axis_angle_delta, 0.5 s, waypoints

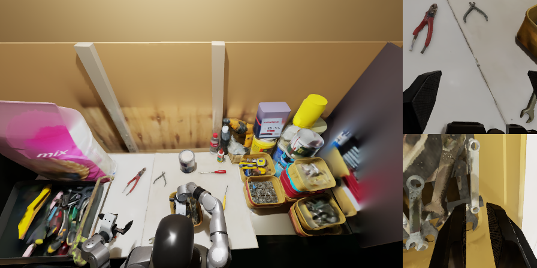R 253 62 69, -14 25 -96, -14 95 27, 17. L 160 291 187, 76 -27 -59, -31 -95 4, 82. Camera -50 -61 1051, 66 0 -75, 3 -100 2

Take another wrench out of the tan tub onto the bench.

right position: -1.0 0.9 -3.6; rotation: 0.98 0.09 -0.15 0.5; gripper: 1.8
left position: 0.0 0.0 0.0
